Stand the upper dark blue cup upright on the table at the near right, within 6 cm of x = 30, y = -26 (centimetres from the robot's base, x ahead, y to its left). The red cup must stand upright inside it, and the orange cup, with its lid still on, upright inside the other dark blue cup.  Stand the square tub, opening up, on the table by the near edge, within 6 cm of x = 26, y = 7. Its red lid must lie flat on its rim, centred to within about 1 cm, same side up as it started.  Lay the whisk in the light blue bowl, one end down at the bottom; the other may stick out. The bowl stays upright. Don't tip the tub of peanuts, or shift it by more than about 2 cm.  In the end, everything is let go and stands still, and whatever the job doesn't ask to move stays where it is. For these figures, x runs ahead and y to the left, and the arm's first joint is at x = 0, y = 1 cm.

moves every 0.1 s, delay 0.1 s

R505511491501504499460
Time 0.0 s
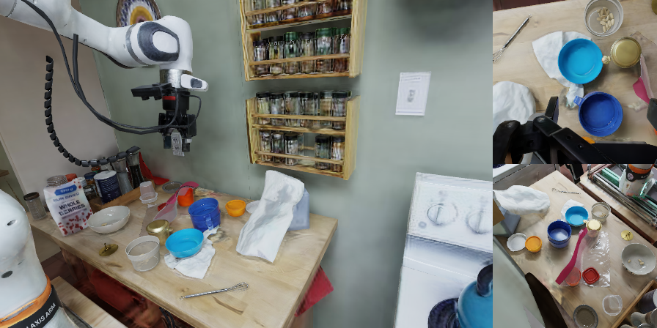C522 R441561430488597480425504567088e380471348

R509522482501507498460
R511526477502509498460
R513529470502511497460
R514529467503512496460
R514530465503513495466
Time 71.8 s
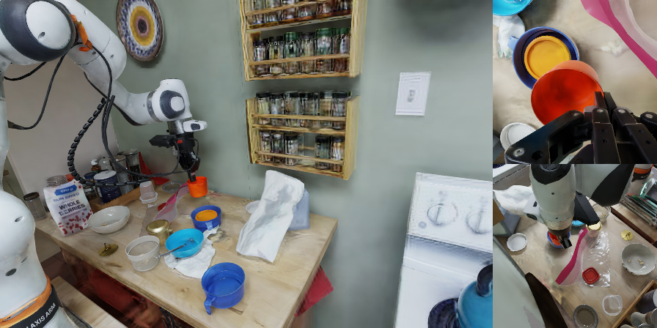C522 R440601469507599489434513574004e395480378

R509495457503500499496
R509495456504500498496
R509495454504500498496
R510495449503500498496
R507495458503500499496
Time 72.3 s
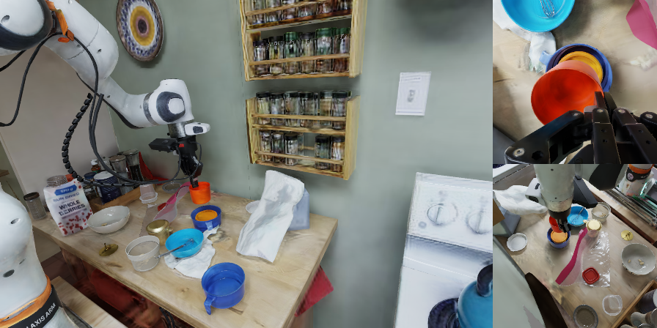C522 R445601455507599489434513574004e392476370

R508495456503500499496
R508495455504499499496
R510496450504499498496
R507496459504500498496
R507496457504500498496
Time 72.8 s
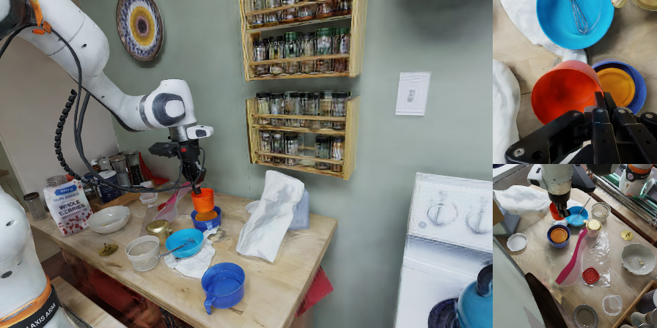C522 R449600440507599489434513574004e389474361

R507495455503500498496
R510496450503499498496
R508496460503499498496
R508496458503499498496
R509496456503499497496
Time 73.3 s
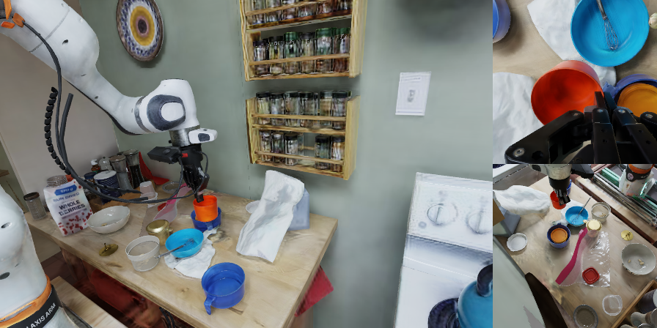C522 R453599426507599490434512574004e385472354

R511497451503499497496
R508497459503499497496
R509497457503499497496
R509497456502498496496
R512497451502498496496
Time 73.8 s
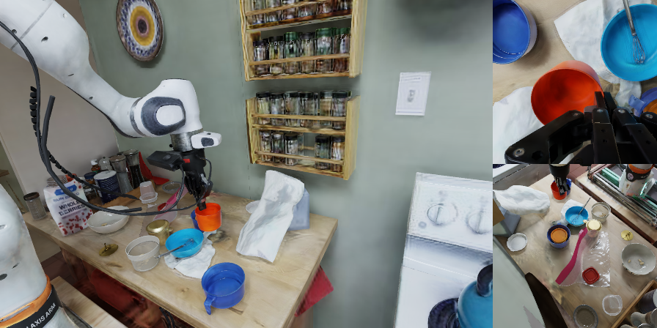C522 R457598413506599491435511575004e381471347

R508497460502498496496
R508497459503498496496
R508498457502498496496
R510498452502498496496
R507499461502498497496
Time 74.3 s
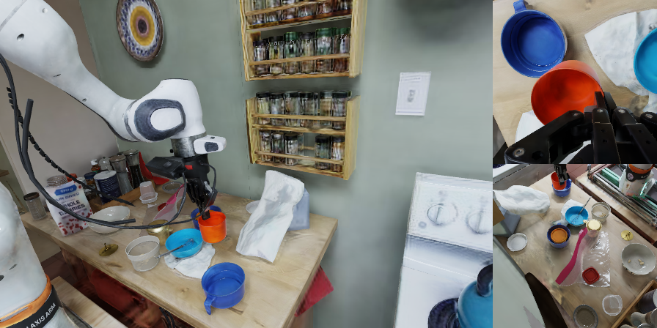C522 R462598399507599491435511575004e378471341

R507506462503498497496
R507514463503498497496
R508520459502498496496
R506532466502499497496
R503541475501498497496
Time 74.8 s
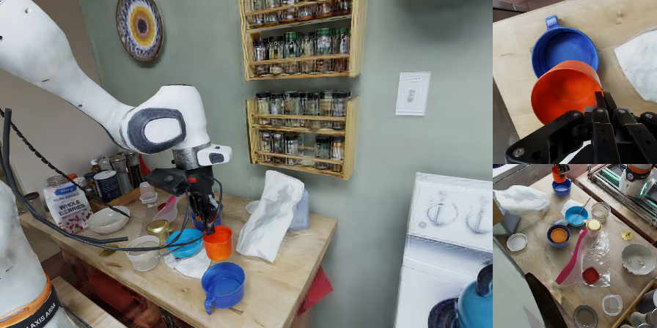C522 R466601385507599492435511575004e377471338

R501546485501498497496
R499540491500498498496
R499536494
R500530496
R501526497
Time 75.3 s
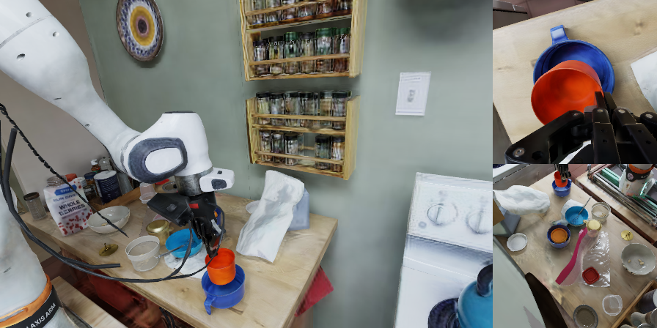C522 R466613380508599492434511575004e384471343

R500523496
R500520496
R499515496
R499512497501500497496
R499510497501500497496
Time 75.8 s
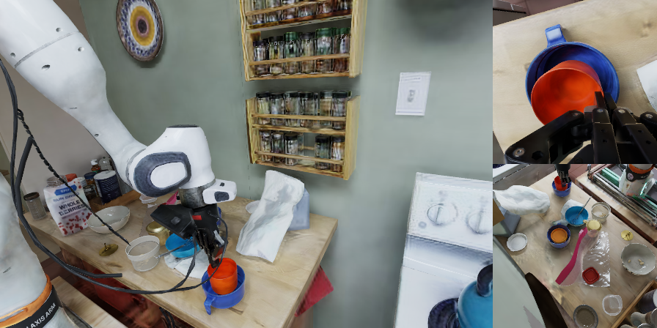C522 R467621380508599492433511574004e391472348

R499508497501500497496
R498508497501501497496
R498508497502501498496
R498508498502501498496
R498507498502501498496
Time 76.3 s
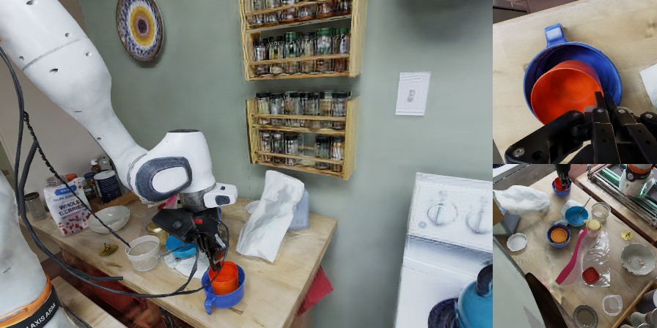C522 R467623380508599492433511573004e393472350

R497507498
R497505498
R497504498
R497503499
R498502499502501498496
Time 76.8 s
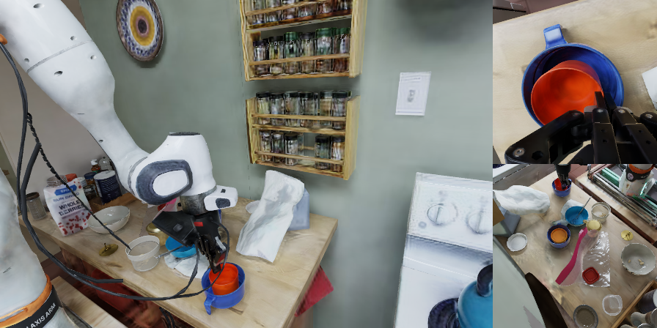C522 R467624380508599492433511573004e394473351

R498502499502501498496
R497502499502501498496
R497502498
R496501499
R497500500
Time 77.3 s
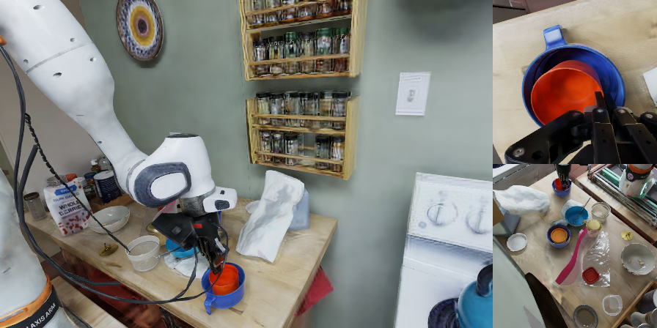C522 R467625379509599494434511574004e394473351

R498499501
R498499501
R498499501
R498499501
R498499501500500500514
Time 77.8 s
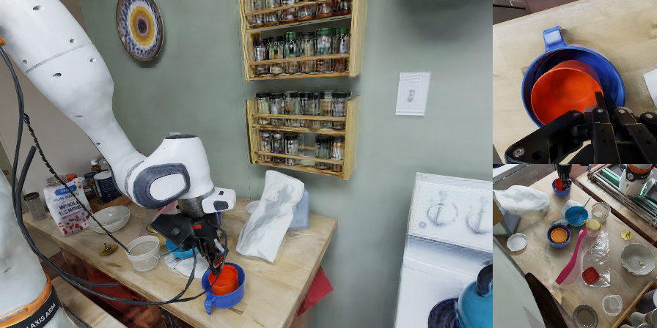C522 R467625379510599494434511574004e394473351

R498499501500500500510
R498499500500500500509
hold
R502497500
R502497500
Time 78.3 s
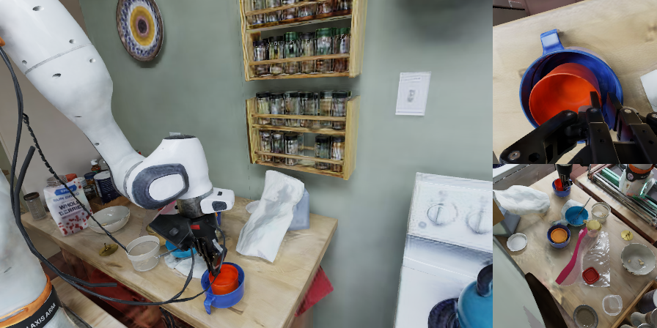C522 R466625380510599493434511574013e394473350

R502498499
hold
hold
hold
R499482501501498500500
R498463503502496500500
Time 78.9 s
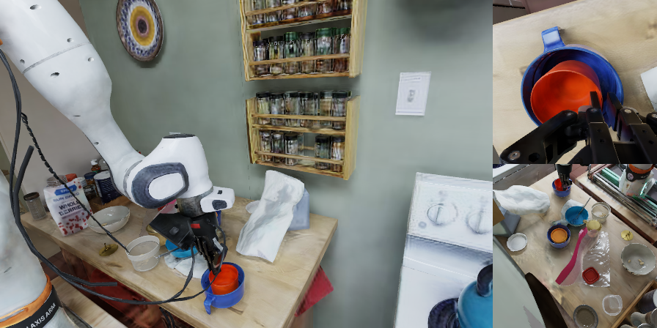C522 R467624380510599494434511574013e392472349

R489452520506491500500
R480448538509486499500
R472462549511485500540
R467478551511486501540
R467491548510487502540
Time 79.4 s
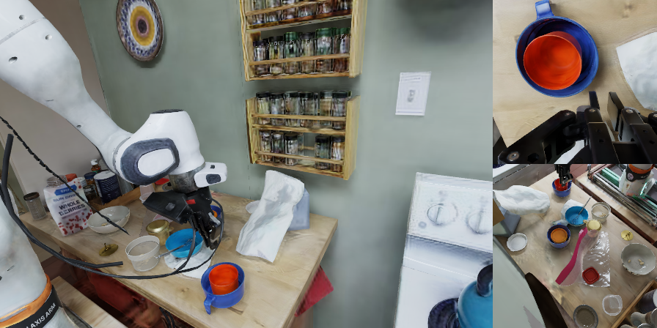C522 R464610390514599502427508568020e381471340

R475498534507490502540
R479500535507490501539
R481500538507489500529
R479500544509488500520
R483500536507490500511
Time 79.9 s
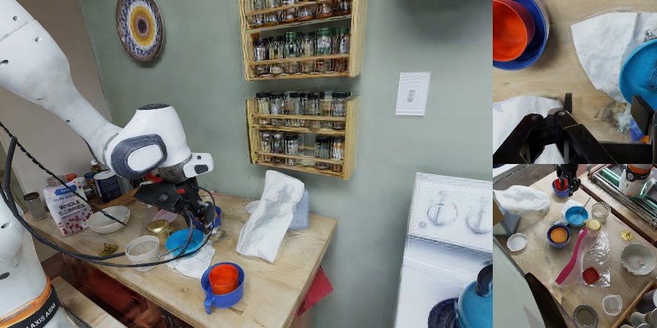C522 R455608404512598513419503559066e379471337

R483501536507490500500
R483501537507490500500
R481502542508489500500
R485503533506491500500
R485505534506491500500
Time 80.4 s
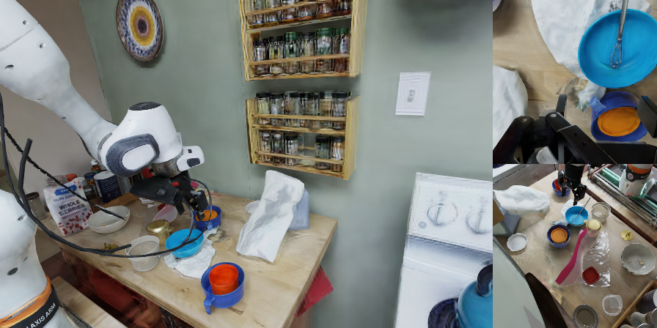C522 R447606418511597523413498549073e381471338

R485505535506490499500
R482505540507489499500
R487505533505491499500
R486505534505491499500
R487504537505490498500
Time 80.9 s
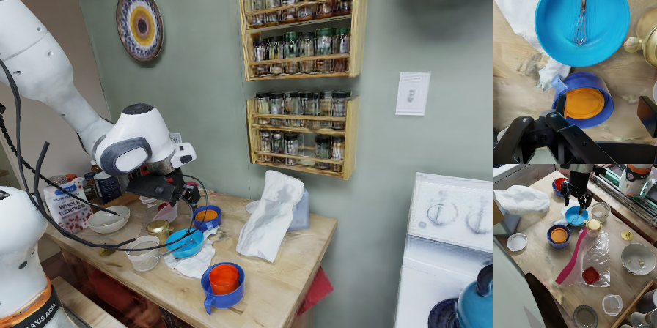C522 R439606431508594533408494539073e384471340

R484503542506489498500
R489504535505491498500
R490504533504492497500
R491504531504492497500
R490503534504491496500
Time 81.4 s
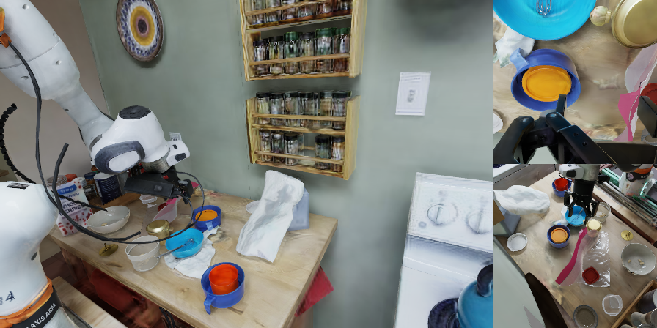C522 R431606443503591541405491529073e389472344

R488503536505491496500
R487502537505491496500
R486501537505491495500
R487500537505491494500
R487498537506491494500
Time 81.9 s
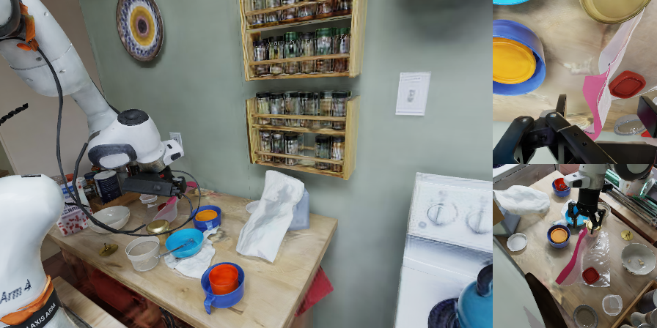C522 R422606454498588548402488518073e392473351

R487497538506491493500
R487495538507491493500e459502538
R486494540507491493500
R486494540507491493500
R481496542507490493500
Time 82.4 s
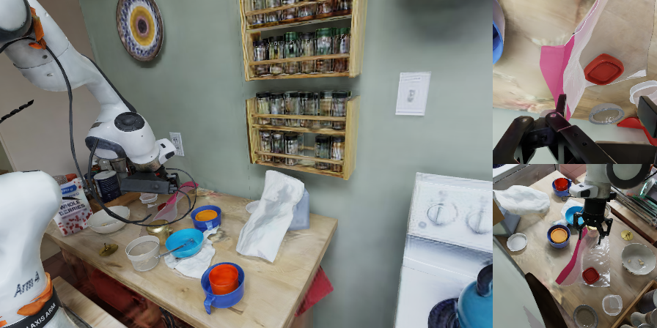C522 R413606466493583555401488506073e386473362

R475497543508489493500
R471498544508489493500
R479499535506491493500
R479500536506491493500
R476500537507491494500
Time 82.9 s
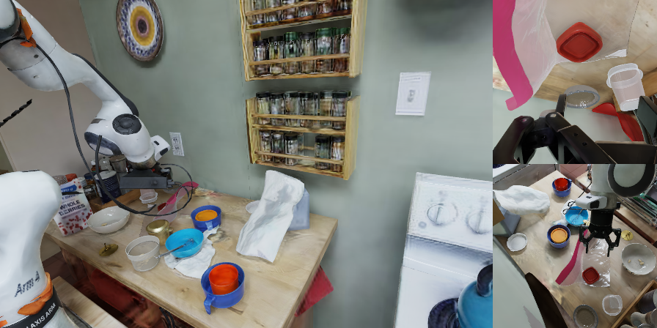C522 R403605476488579560401489494073e376475369

R472499541509490494500e467513526
R478500535507492494500e473511522
R477501536507492494500
R476501538508491494500
R475501540509491495500
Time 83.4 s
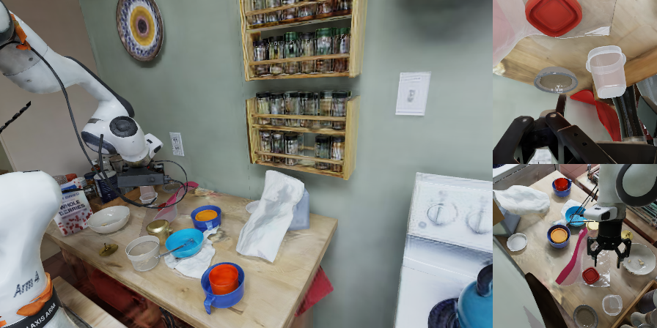C522 R391603488481574565402492481073e368477374

R479502535508492495500
R483508532507493495500
R487511528506494495500
R490513526506495495500
R492514524505496495500
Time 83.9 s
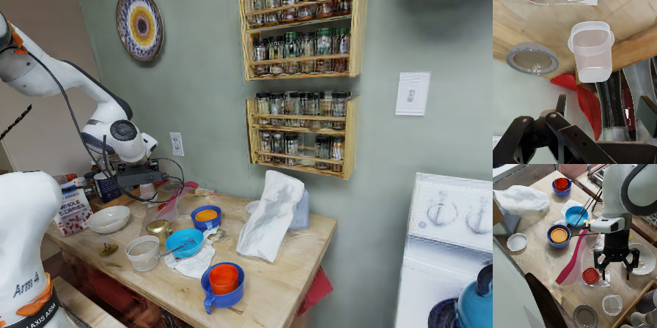C522 R384603496476569568404494473073e362480379

R493513522505496495500
R494512520504497495500
R495511518504497495500
R495510518504497496500
R495509518504497496500
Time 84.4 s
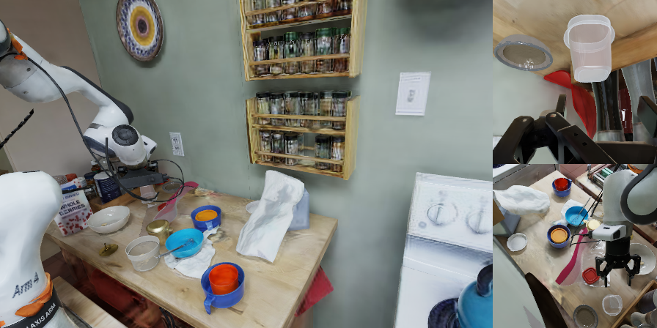C522 R381606500474567569405496469073e358483383

R495509517504497496500
R497508514504498496500
R498507512503499496500
R499507511503499497500
R499506510503499497500
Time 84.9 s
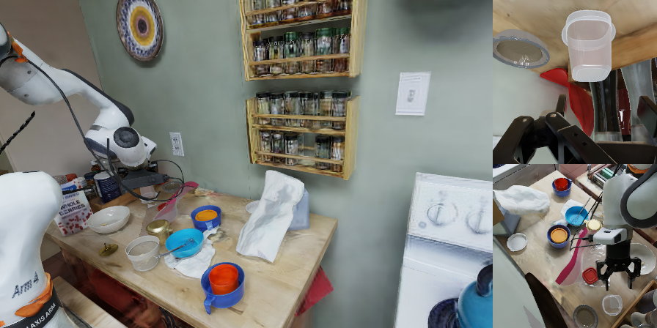C522 R380607502473566570406497467073e356485385

R500505510503500497500
R500505510502500497500
R500505508501500497500
R500505506
R501503503
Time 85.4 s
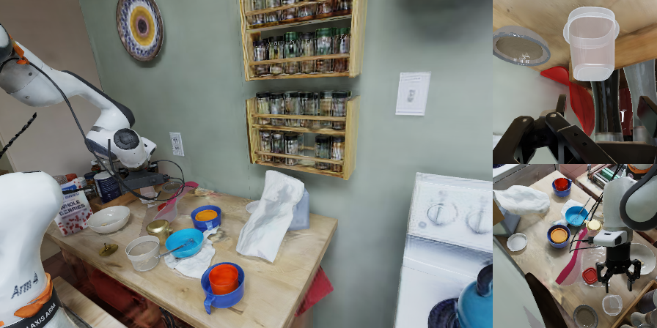C522 R380607504474566571406499466073e355486386

hold
hold
R501498499
R501497499
R500498499
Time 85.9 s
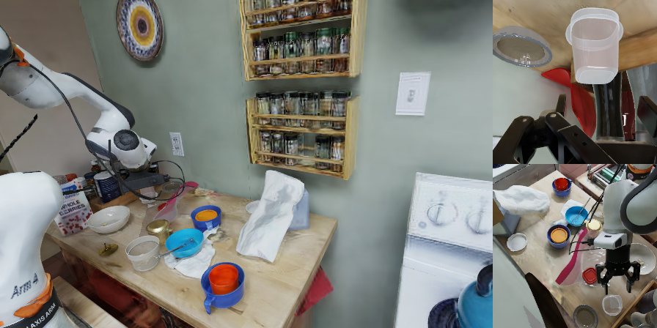C522 R380609504475566571406500466073e354487387

R499498499
R499498499
R499498499
R498498499
R498498499
R498498499
R498498499
R499498499
R499499498
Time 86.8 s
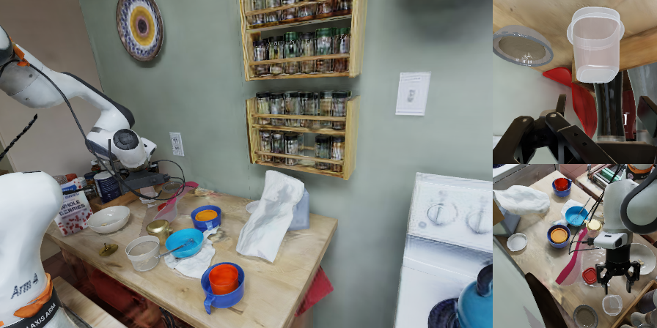C522 R380608505475566571406500467073e354487387

hold
R499501498
R500502498
R500502498
R498515503
R497528508
R496541514
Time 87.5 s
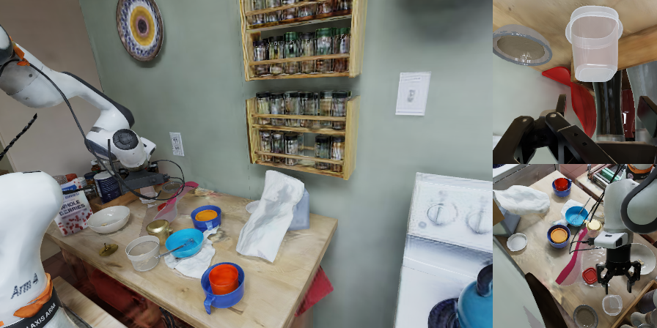C522 R379608504475566571406500467073e354487387

R498550520
R501543520
R503538521
R503532521
R503522518
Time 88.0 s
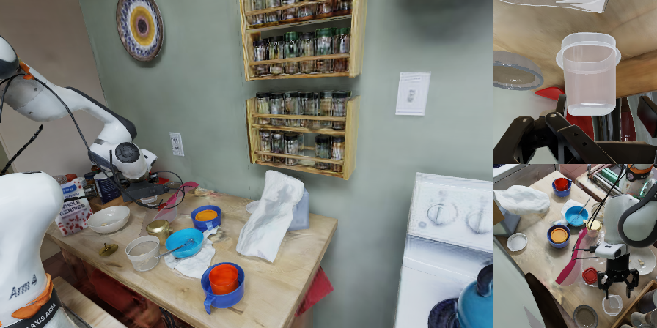C522 R377620507475567570406499467073e349495394

R504515515
R504510512
R504506511
R504505510
R504506508
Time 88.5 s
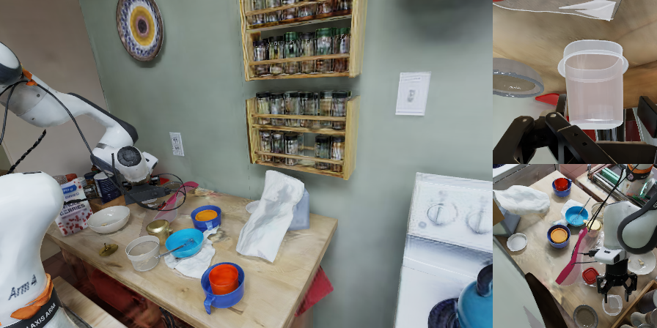C522 R377624509475566570406499467073e347499397

R503505505501499499460
R501504503501499499460
R499502501500499500460
R498500500500500500460
R499499499500500500460
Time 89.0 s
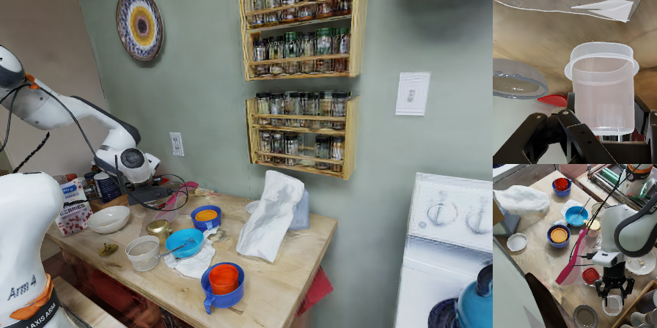C522 R378625511475566571406500466056e346501399

R499499498500500500460
R500499498500500500460
R500499498
R500499498
R500499498
R500499498
R500479498
R500459498
R500460498
R499466497
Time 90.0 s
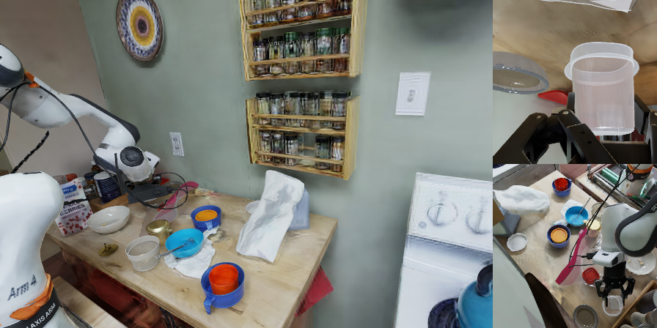C522 R378622512475565571406502466056e347500398

R499479493
R499491491497501502490
R500496490497501501490
R499497493
R499497496
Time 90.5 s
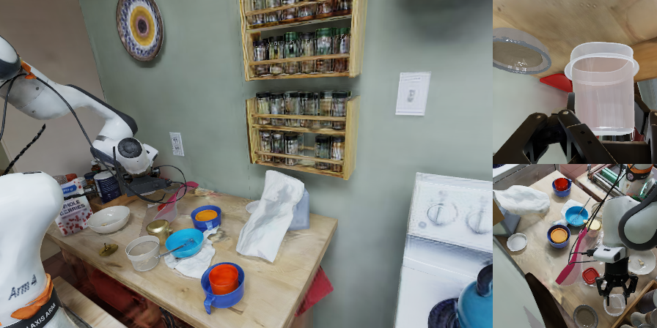C522 R378616511475565571406501466056e349495395

R499497499
R500498500
hold
hold
hold
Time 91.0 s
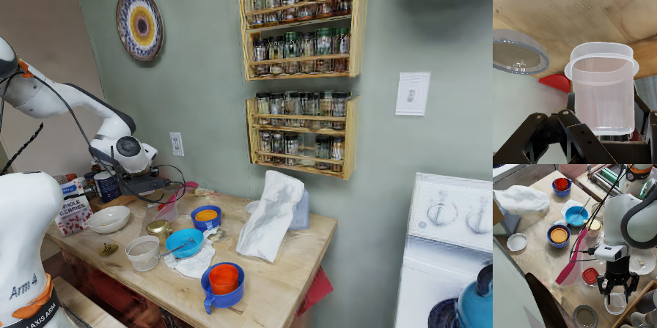C522 R378615510475566571406500467056e349494393

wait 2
R503493499494499497490
R506485497488498493490
R510484496487498492490
R511484498488498493490
R513491496489499494490
R515497494489499494490
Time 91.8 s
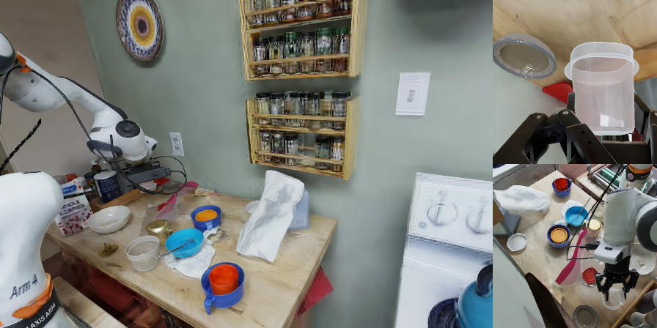C522 R381612508479577560407503463056e351491391

R521502490485499491490
R525504486482498489490
R529506483479498488490
R530508481477497487490
R532512480475497487490
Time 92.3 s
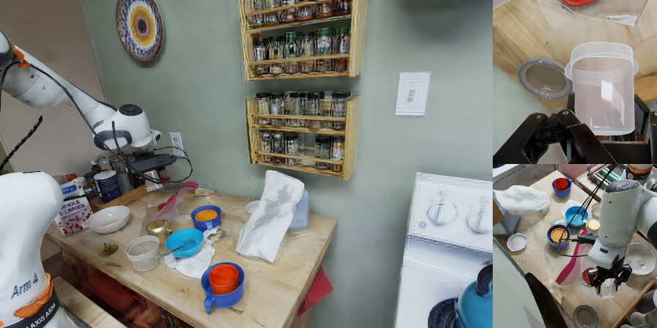C522 R390610503487590542409506459056e351490390

R534513481475498486490
R535513484475498485490e479529522
R535512485474498484490e480533525
R535512485474498484490
R537511486474498484490
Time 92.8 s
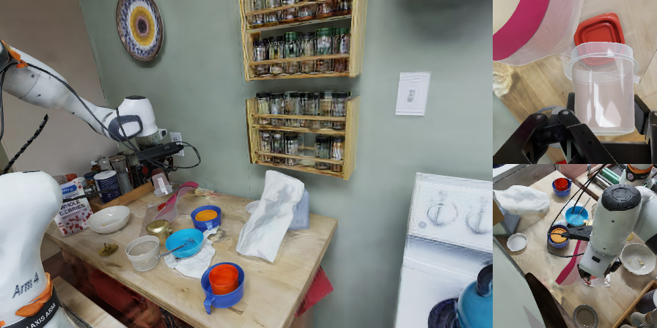C522 R402612493501599513412507453055e348494393

R539511486474498484490
R540511485473498484490
R540511485473498483490
R539511485473497483490
R538510485473497483490
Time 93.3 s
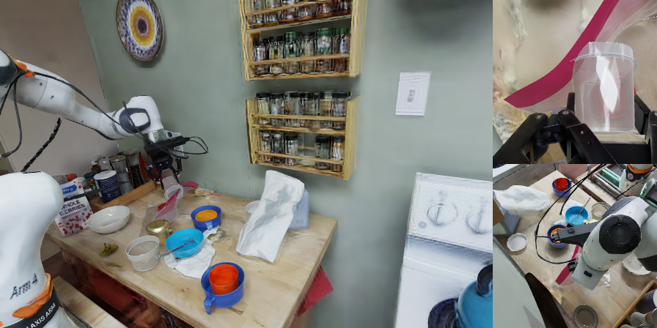C522 R415613485518597483415507447055e345504401

R538510485473498483490e503550534
R537513485472498483490e507553535
R535517486472498484490
R527526490473498485490
R521532493475499486490
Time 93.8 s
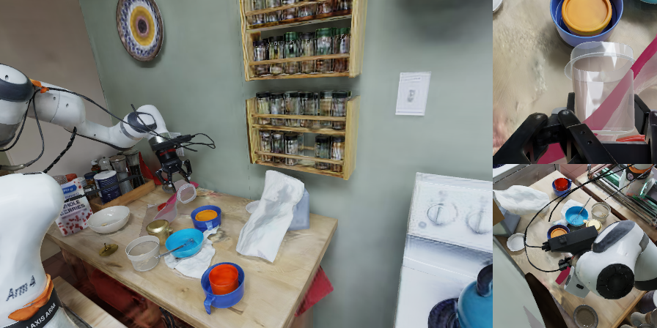C522 R428614478537582456419505441055e345517410

R513532497480499489490
R508531500483500491490
R504527501486500492490
R501523501487501494490
R500520501490501495490
